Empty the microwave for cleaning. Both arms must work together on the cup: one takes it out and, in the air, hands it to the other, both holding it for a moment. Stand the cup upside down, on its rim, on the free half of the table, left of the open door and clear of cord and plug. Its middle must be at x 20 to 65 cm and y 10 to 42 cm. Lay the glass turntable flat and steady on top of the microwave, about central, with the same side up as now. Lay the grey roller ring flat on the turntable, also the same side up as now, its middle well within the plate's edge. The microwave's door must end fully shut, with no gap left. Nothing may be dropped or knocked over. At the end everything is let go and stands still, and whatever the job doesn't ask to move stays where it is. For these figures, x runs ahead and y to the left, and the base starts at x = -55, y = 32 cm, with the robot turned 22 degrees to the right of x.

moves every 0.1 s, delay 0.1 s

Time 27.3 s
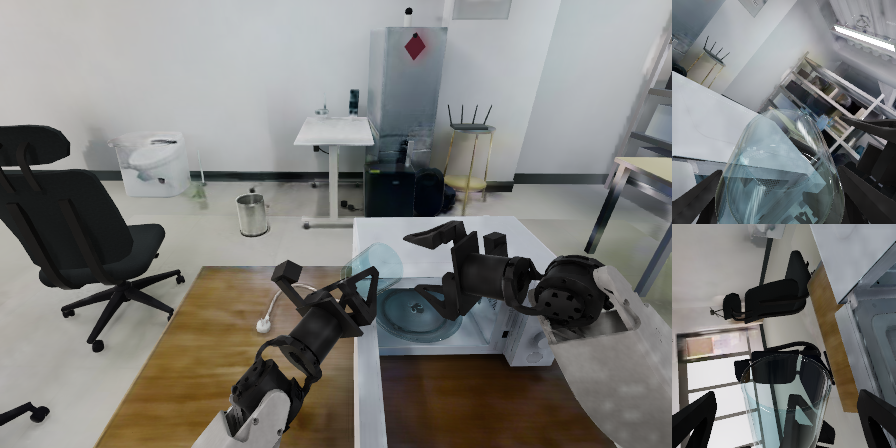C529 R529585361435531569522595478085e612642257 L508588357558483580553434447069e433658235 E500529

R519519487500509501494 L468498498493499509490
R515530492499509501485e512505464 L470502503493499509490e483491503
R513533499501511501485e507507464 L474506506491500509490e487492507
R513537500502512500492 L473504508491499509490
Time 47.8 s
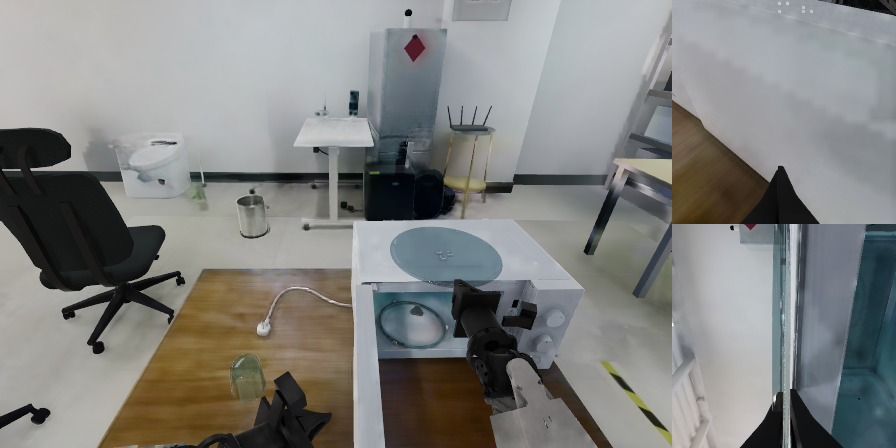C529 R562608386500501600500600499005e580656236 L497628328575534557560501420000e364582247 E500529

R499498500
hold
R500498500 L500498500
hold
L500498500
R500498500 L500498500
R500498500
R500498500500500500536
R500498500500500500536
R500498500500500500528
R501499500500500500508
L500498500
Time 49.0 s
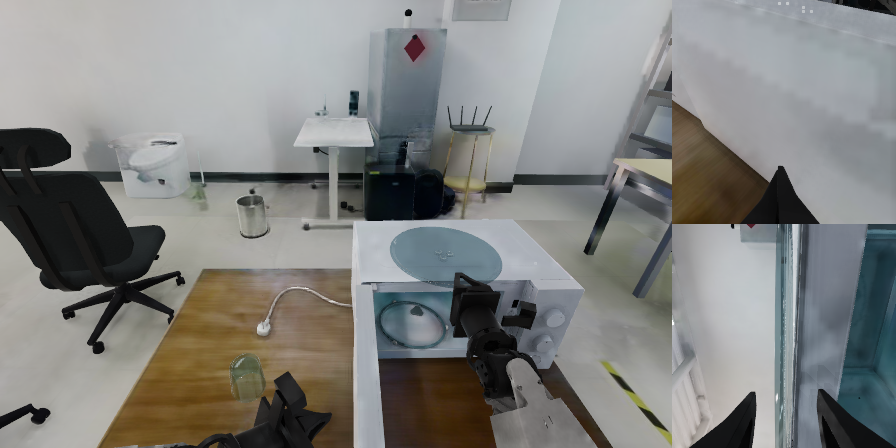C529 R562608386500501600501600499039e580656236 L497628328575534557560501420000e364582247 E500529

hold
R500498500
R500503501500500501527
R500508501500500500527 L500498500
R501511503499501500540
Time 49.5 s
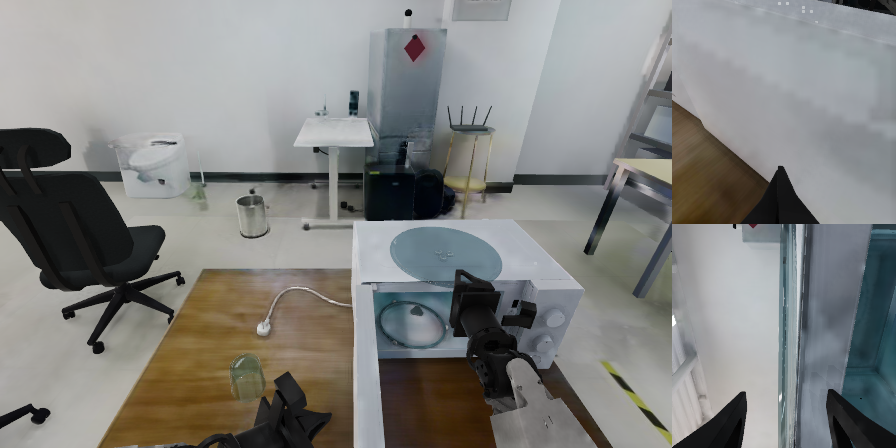C529 R562608386500499600501600501063e580656236 L497628328575534557560501420000e364582247 E500529

R500515505499500500526
R500509517499500500514 L500498500
R500504525 L500498500
R499499527
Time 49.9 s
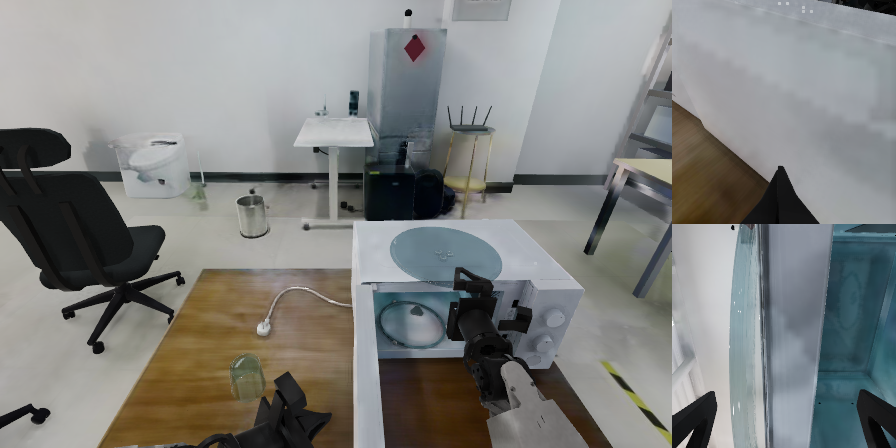C529 R563615391501502600501600498088e579655237 L497628328575534557560501420000e364582247 E500529

R498492518
R498494514
R499497513
R499500513e492496510
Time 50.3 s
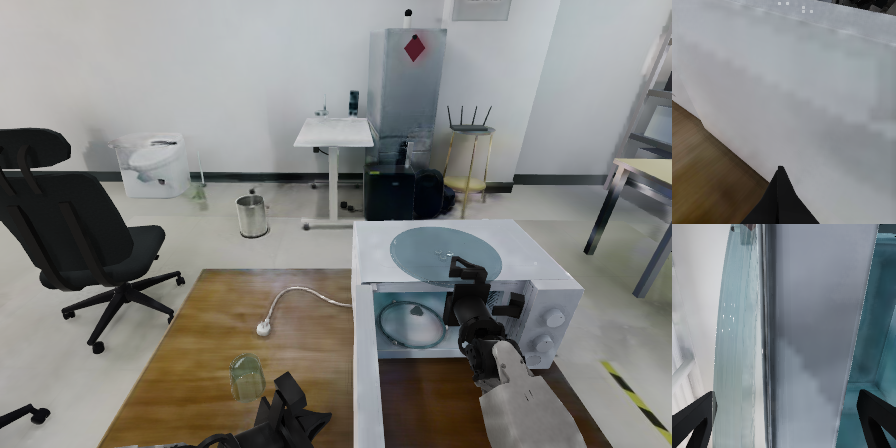C529 R563612397501500600501600500088e578654244 L497628328575534557560501420000e364582247 E500529

R499499511e492496508 L500498500
R498498510
R499499509
R500499508
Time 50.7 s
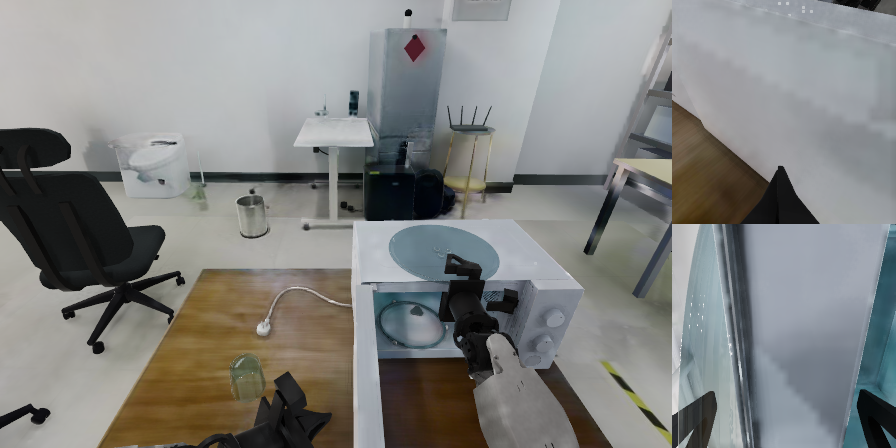C529 R562613401500501600500600499088e576653247 L497628328575534557560501420000e364582247 E500529

R500499508 L500498500
R500499507
R500499505 L500498500
R499499502
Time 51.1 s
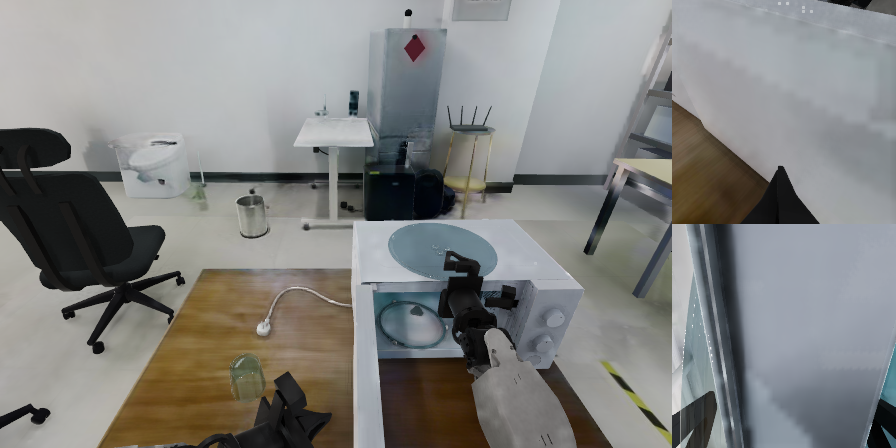C529 R562613404500501600501600499089e576653249 L497628328575534557560501420000e364582247 E500529

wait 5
L500498500
hold
hold
hold
hold
L500498501
R500499485 L500498500
R500499470 L500498500
R500500460 L500498500
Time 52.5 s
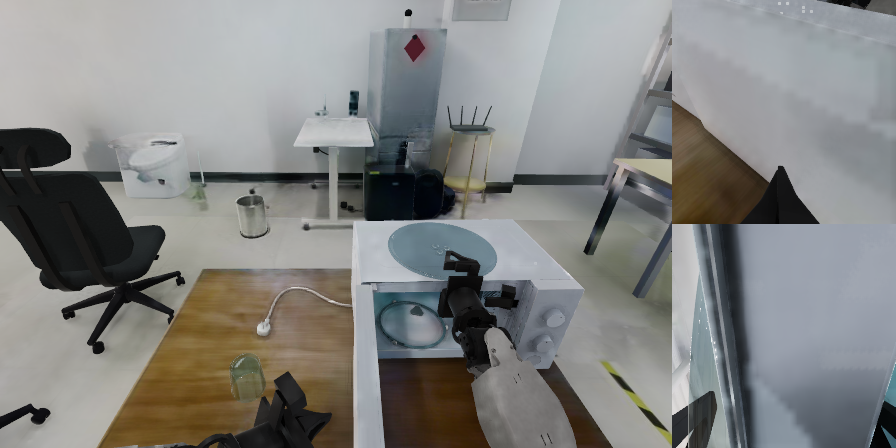C529 R561611400499500600500600500089e576653246 L497628328575534557560501420000e364582247 E500529

R501505471
R501504472
R501502467
R500500460e497505461
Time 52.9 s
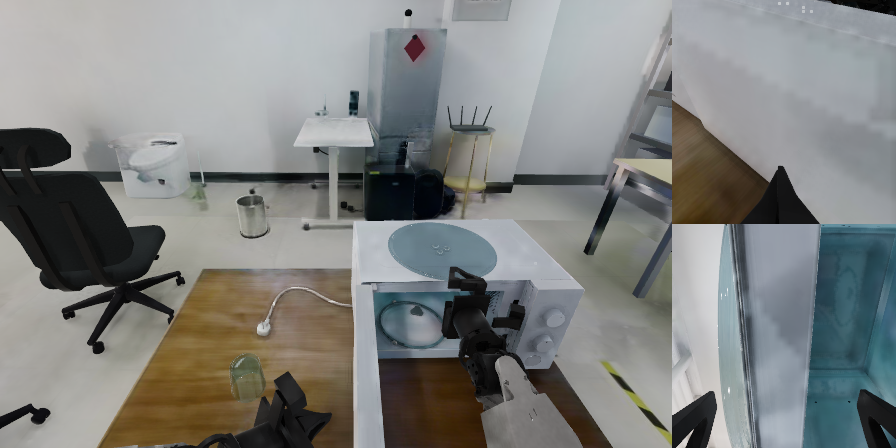C529 R561613388499501600501600499089e576656235 L497628328575534557560501420000e364582247 E500529

R501505472e495503470
R499509483498498494495
R496510488497495487495 L500498500
R497511491496493482490
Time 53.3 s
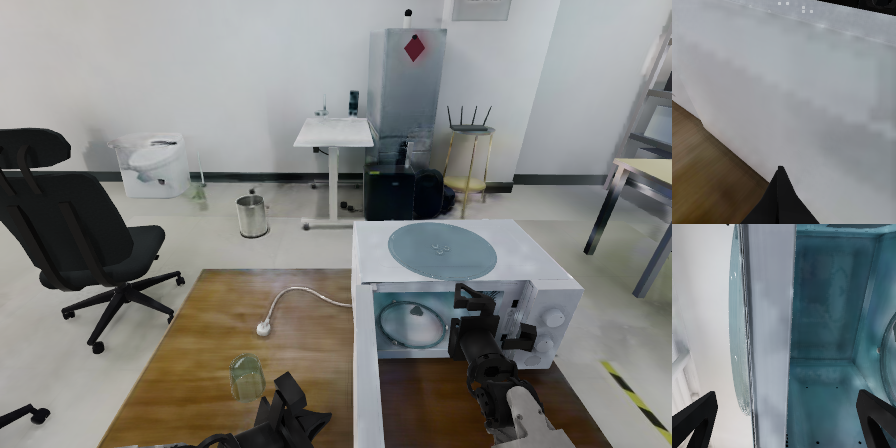C529 R560617380497503600508600497084e580657226 L497628328575534557560501420000e364582247 E500529

R498512492496492481494
R496515495496492481491 L500498500
R495516496496493481494
R495516497495493481490
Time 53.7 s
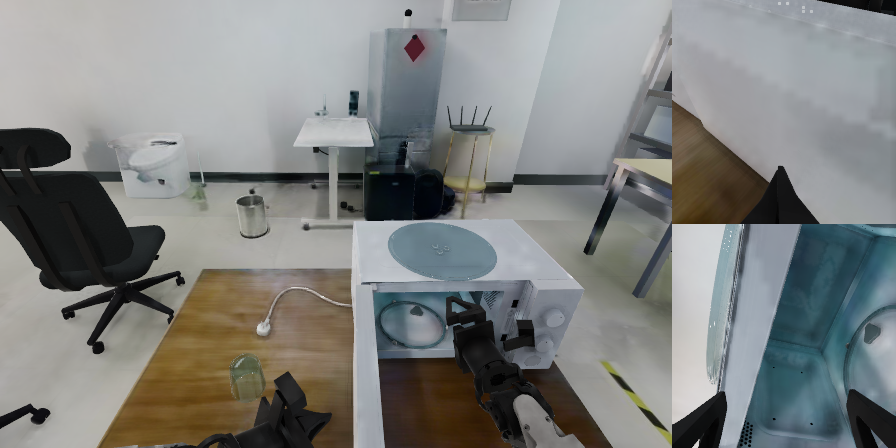C529 R558623377488510599534594494072e592655226 L497628328575534557560501420000e364582247 E500529

R495515497495492481493
R497515498496492481490
R497513499497493481494e524490506 L500498500
R496515499496493481490e521490507
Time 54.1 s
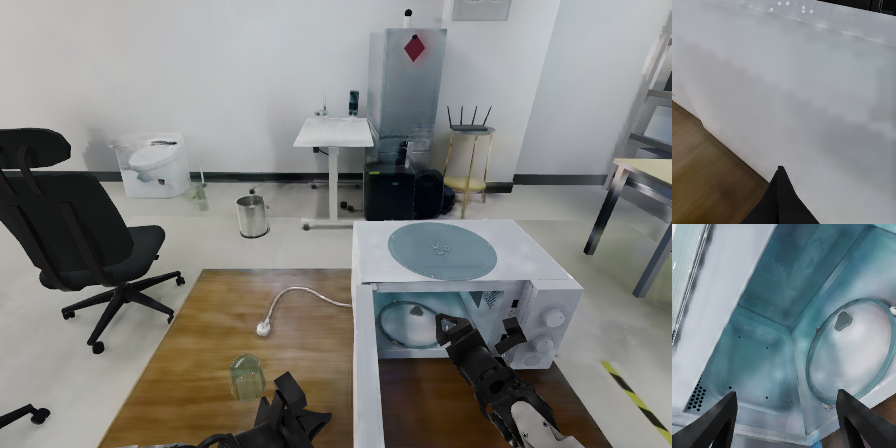C529 R556631376481521596558581494059e603652227 L497628328575534557560501420000e364582247 E500529

R495515499496493482493
R494514499496492482490
R498513501496493481494
R499511502496493481490
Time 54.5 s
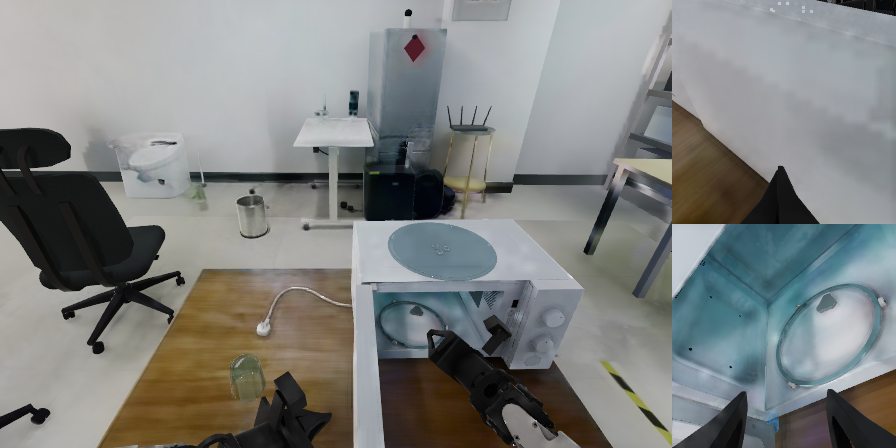C529 R552638375477532592577564496046e610649231 L497628328575534557560501420000e364582247 E500529

R497510503496493481493
R496509504496493481490 L500498500
R497508505496493482494
R495509509498491483493
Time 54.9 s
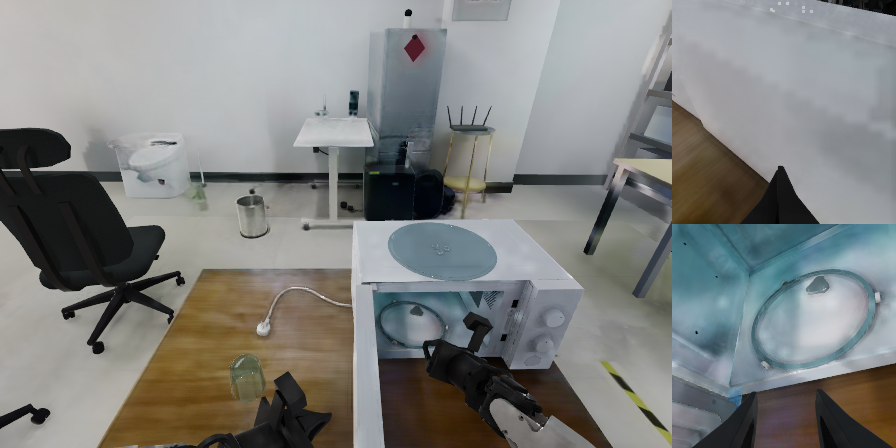C529 R550644376477544587591542502033e616644238 L497628328575534557560501420000e364582247 E500529

R494512512499489483500
R492514518500487484500e507487525
R491513524501487486500e504486528 L500498500
R491509527501488488500 L500498500
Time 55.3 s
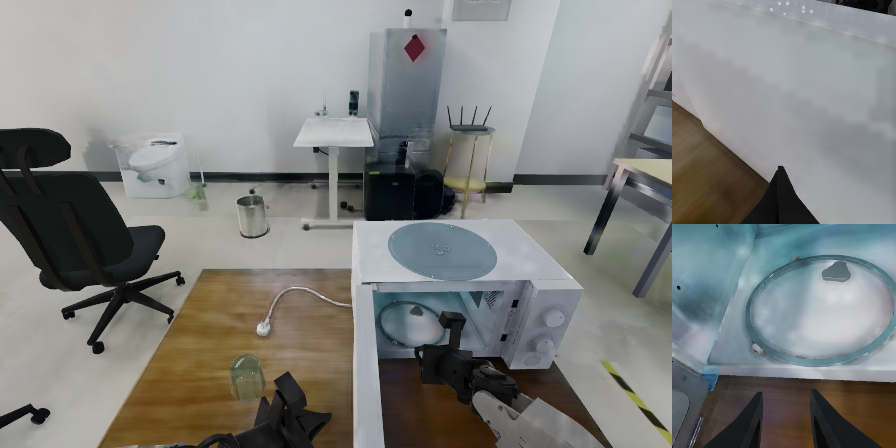C529 R546652381473550582596521518030e619640247 L497628328575534557560501420000e364582247 E500529

R491504525501489489500 L500498500
R496500523501492491500
R501497515501496495500 L500498500
R500497512501496496500 L500498500
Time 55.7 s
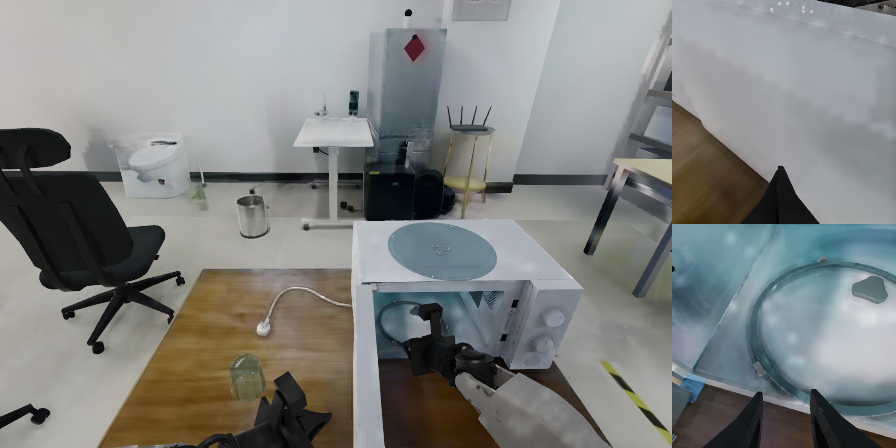C529 R543655389470553579595511529030e620636256 L497628328575534557560501420000e364582247 E500529

R497501509500495495500
R496505508499495495500
R498500509500497496500 L500498500
R498496509501497497500
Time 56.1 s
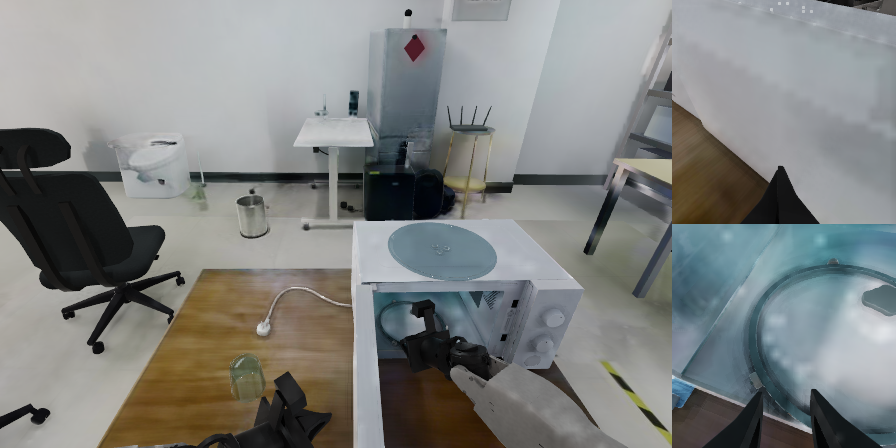C529 R541657392468556576593504536030e620633261 L497628328575534557560501420000e364582247 E500529

R498497508501497497500 L501498500
R497500506501497497500
R497501506500497497500
R499499504
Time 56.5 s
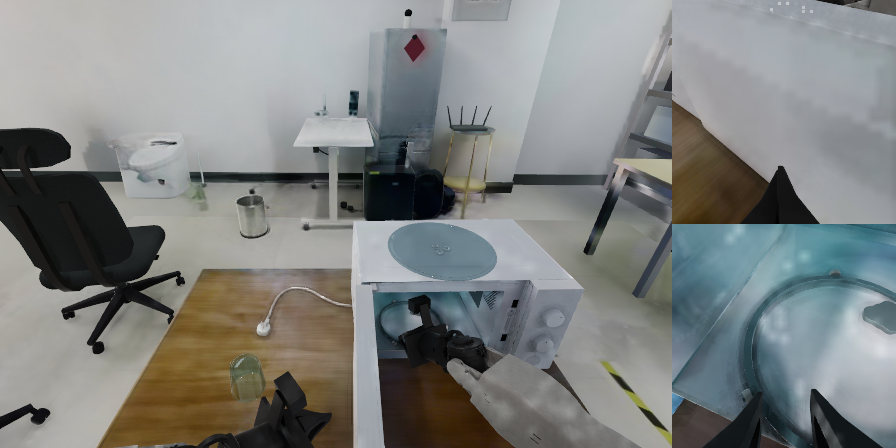C529 R541657395467557576592501539030e620632264 L497628328575534557560501420000e364582247 E500529

R500496502
R500497500
R500498500
R499498500 L500498500
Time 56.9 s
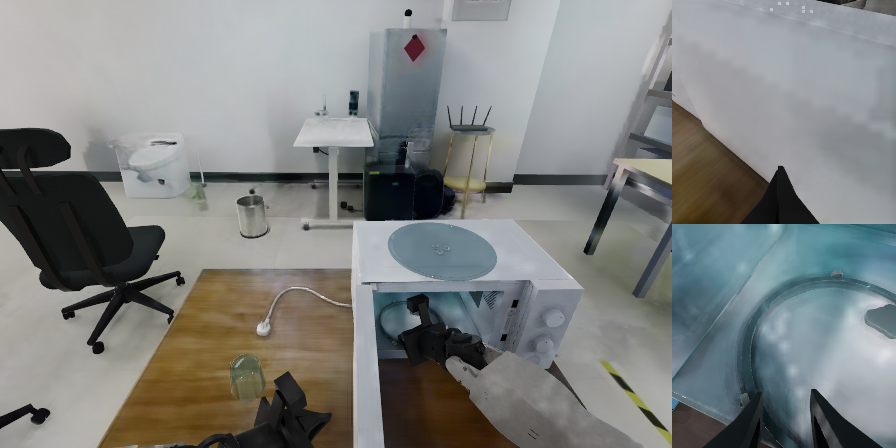C529 R541657395467557575592500540030e619631266 L497628328575534557560501420000e364582247 E500529

R499497500
R500497500
R500498499
R500498499
hold
L500498501
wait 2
R488500505500498500500 L499498500
R478501510500497500500
R478499510 L500498500
R480499508500497501500 L500498500
R485503507 L500498500
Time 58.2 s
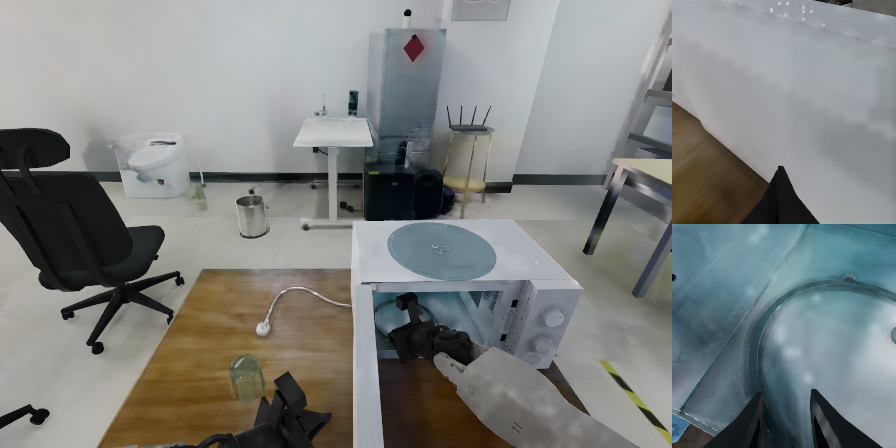C529 R532658398463556574590501544030e615631269 L497628328575534557560501420000e364582247 E500529

R490505508
R492503507500499500500 L500498500
R493503502 L500498500
R496504501 L500498500
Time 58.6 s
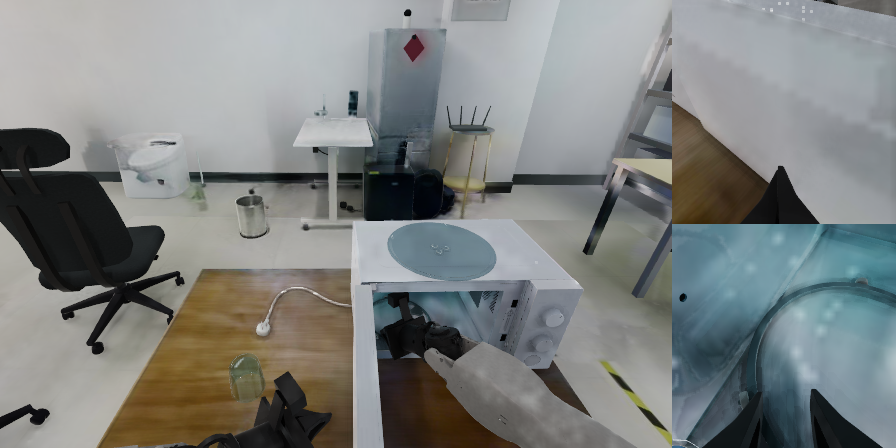C529 R530658401462556574589501545030e612631272 L497628328575534557560501420000e364582247 E500529

R498505503
R498508504
R497510502 L500498500
R497511501 L500498500
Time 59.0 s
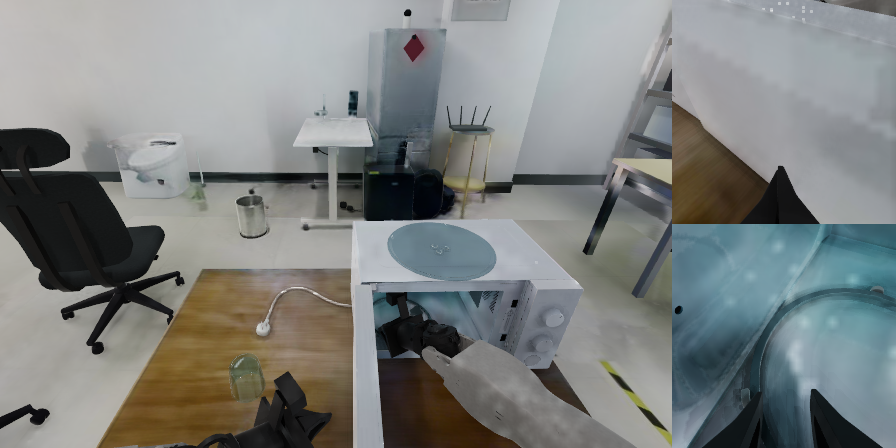C529 R529658403462554575589500545030e611631273 L497628328575534557560501420000e364582247 E500529

R498511498 L500498500
R500511497
R500511495
R500510495498500498470
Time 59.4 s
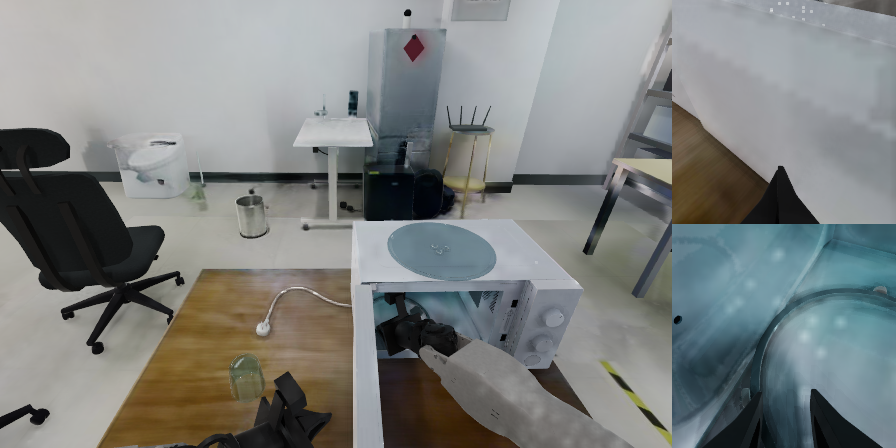C529 R529658404462554575589501545030e610631273 L497628328575534557560501420000e364582247 E500529

R501511495498500498470
R500510495497500498485
R500510495
R501509496 L500498500
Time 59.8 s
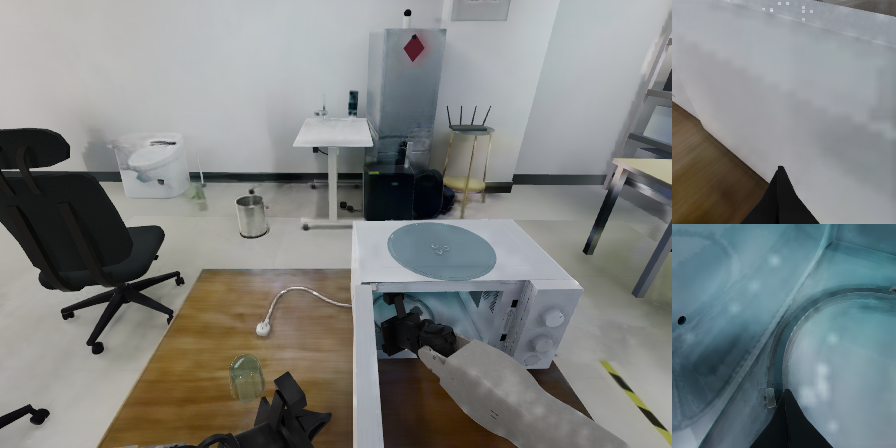C529 R528658404462554575589500545000e610631273 L497628328575534557560501420000e364582247 E500529

R501508496 L500498500
R501508496
R501508496 L500498500
R501508496
R501508496
R501508496
R501508496
R501508496
R501508496
R501508496
R501508496
R501508496
R501508496
R501508496
R501498496
R501489496 L500498500
R505490494498492500514
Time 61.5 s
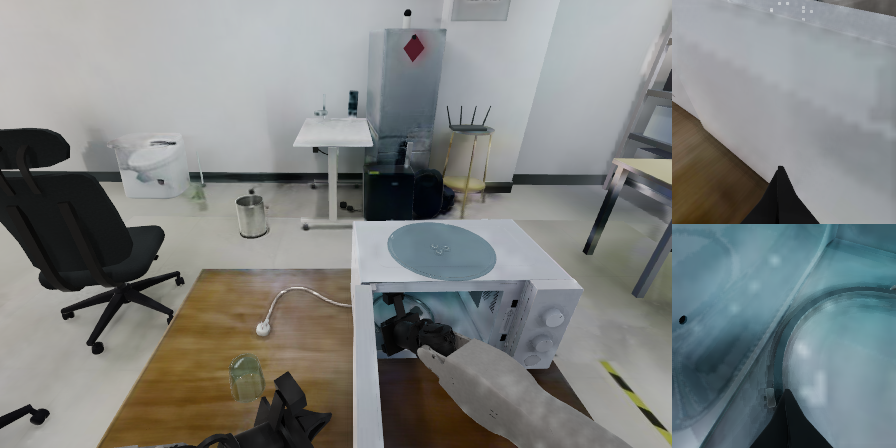C529 R528658403463556574589500545000e611630274 L497628328575534557560501420000e364582247 E500529

R510491495500486501509
R519491498502484499512
R522491500502485498505
R515491502502491499500
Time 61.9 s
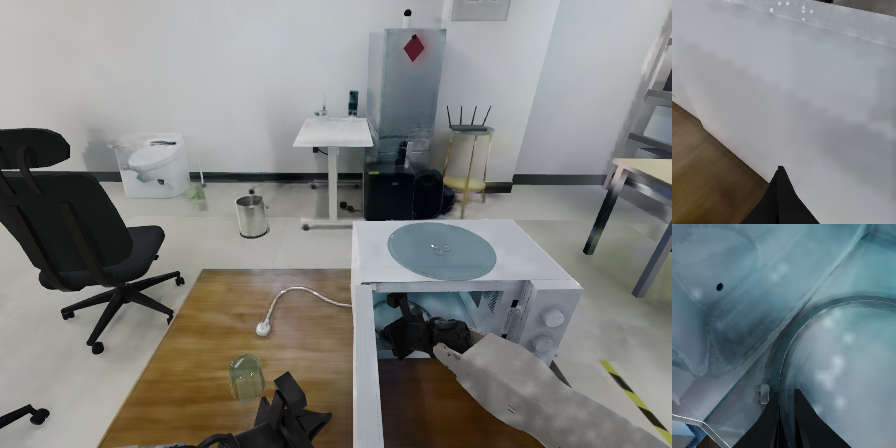C529 R529658399448557564578502562011e618625274 L497628328575534557560501420000e364582247 E500529

R512491502502492500509
R507491500502490500508
R506491498501489500505
R511490502502491500508
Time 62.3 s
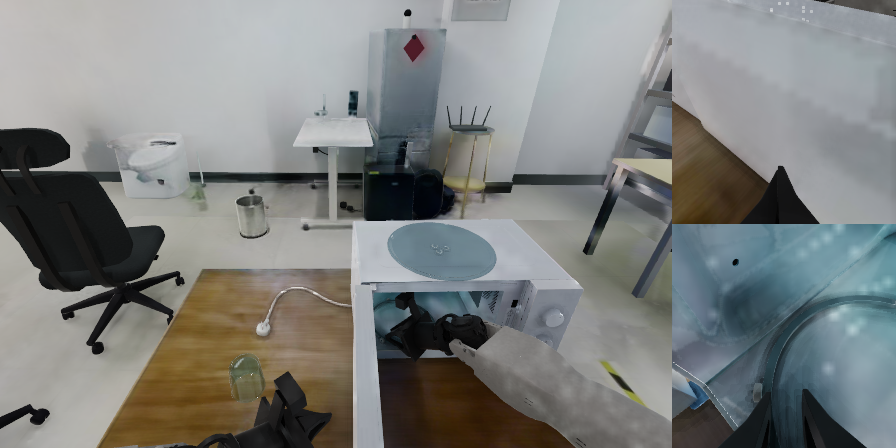C529 R532658397439557555568502573020e623620276 L497628328575534557560501420000e364582247 E500529

R511490502502491500508
R510490501502490500505
R507490502502492500500 L500498500
R504490505502497500500
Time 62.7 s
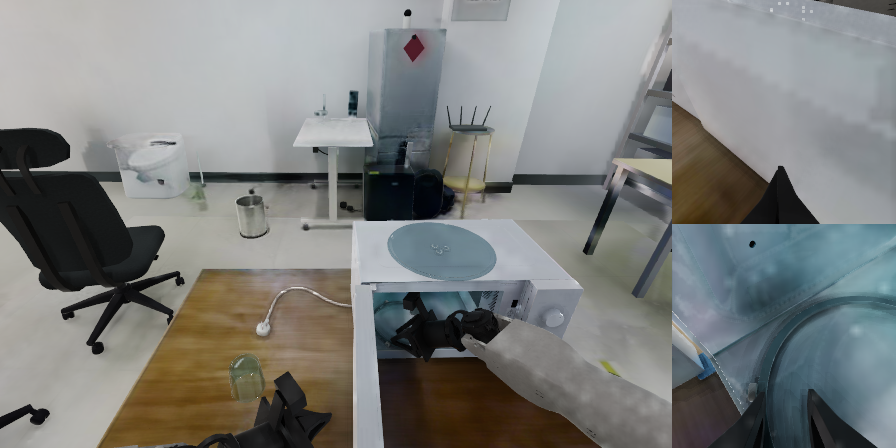C529 R535658395431558544556503583027e626616277 L497628328575534557560501420000e364582247 E500529

R501490505
R498490503
R498490503
R498490503
R498492503
R499493503
R500494502
R500495501 L501498500
R500496501
R500497501
R500498501
hold
R500498500
R500498500
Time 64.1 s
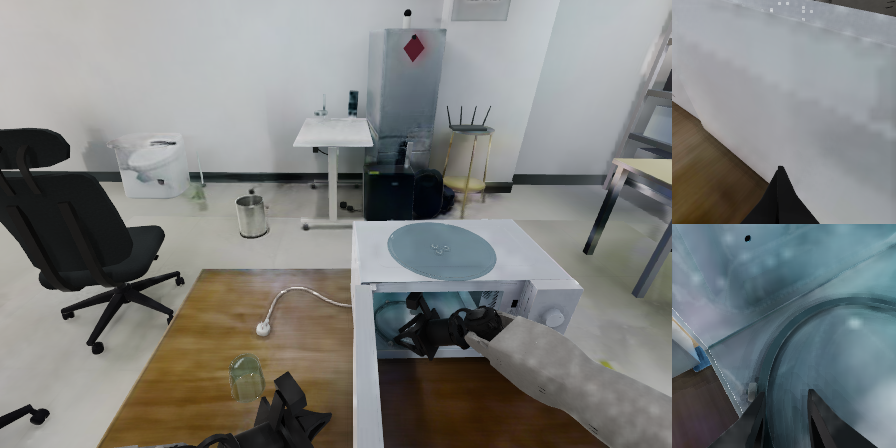C529 R536658396432558545556502583027e627615278 L497628328575534557560501420000e364582247 E500529

R500498500
R500498499
R500498500 L500498501
R500498500
L499498500
R500498500 L499498500
R500492500
R500487500
R499487500
R501488502 L500498500
R496493503501507500500
R490497504501514500500
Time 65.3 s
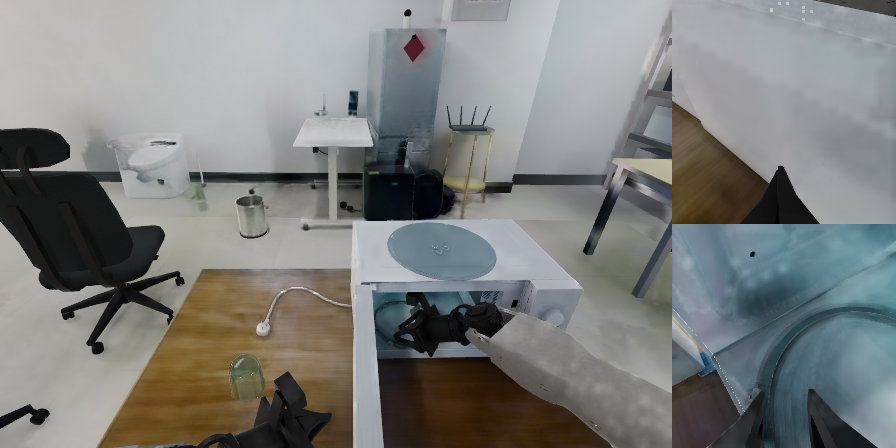C529 R537655397433558547558501582027e627615278 L497628328575534557560501420000e364582247 E500529

R488498499500510501500
R482499496500507502500
R486499499500509501500
R489498502501510501500
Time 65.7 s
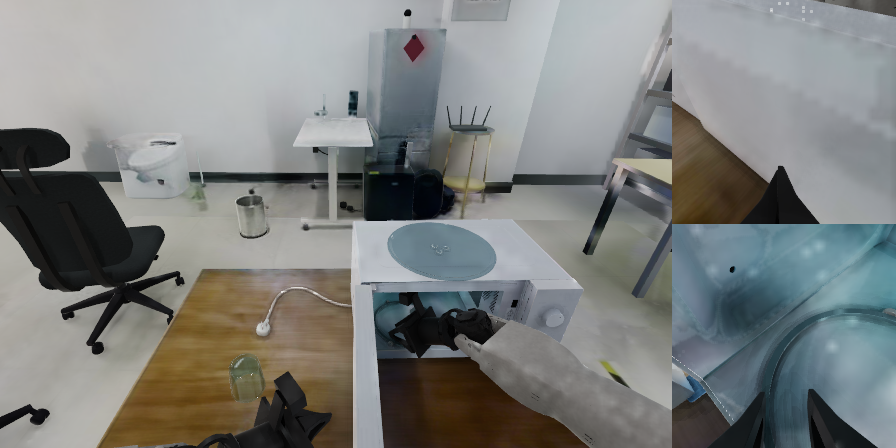C529 R534655399443557559572499570027e624619276 L497628328575534557560501420000e364582247 E500529

R489499498500505501500
R489500497499504501500
R492498500500507501500
R492498502500509501500
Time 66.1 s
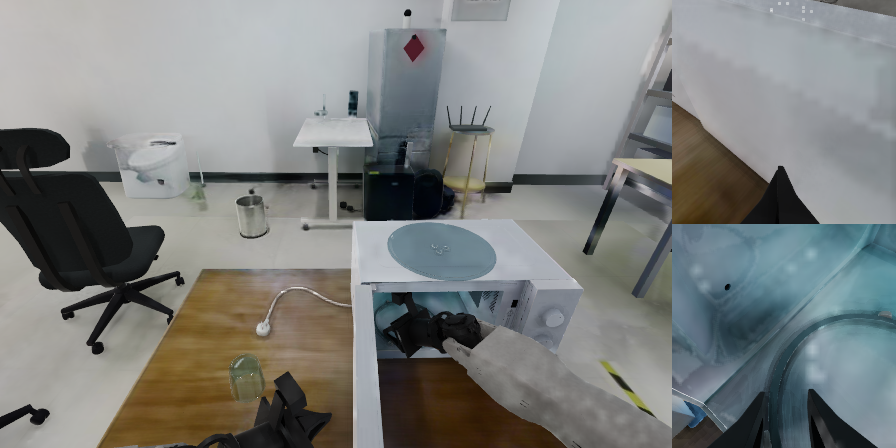C529 R532655400449557565578498562027e620623275 L497628328575534557560501420000e364582247 E500529

R488500499500507501500
R489500497500504501500
R494499497
R498498498
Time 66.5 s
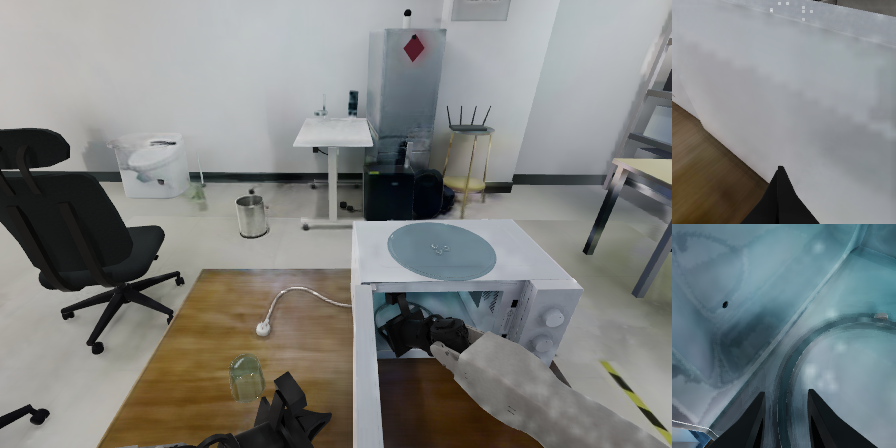C529 R528655399453556568582499557027e617626274 L497628328575534557560501420000e364582247 E500529

R502498500
R501498500
hold
hold
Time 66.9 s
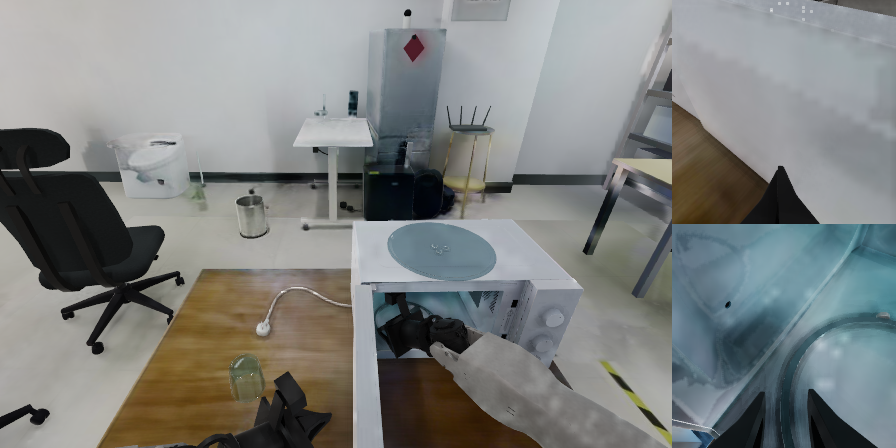C529 R528655399453556568582499557027e616627274 L497628328575534557560501420000e364582247 E500529

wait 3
R500498500
R500498500
R500498500
R500498500
R499503501
R499508502
R498510503
R498510502
R496508501
R496507501
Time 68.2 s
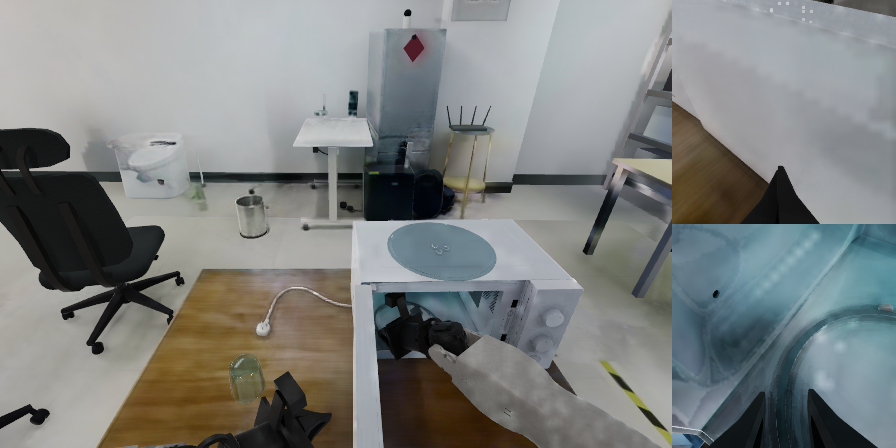C529 R528658400454556568583499556027e615627274 L497628328575534557560501420000e364582247 E500529

R498507502 L500498500
R498507502
R498505501
R499504500
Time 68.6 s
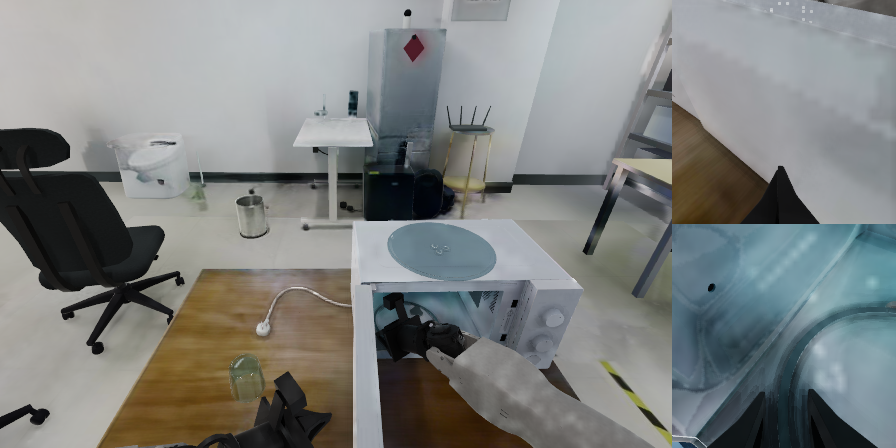C529 R527660401453555569583500556027e614628274 L497628328575534557560501420000e364582247 E500529

R498503499
R499503499499499500473
R499503499499499500473
R501502500500500499486
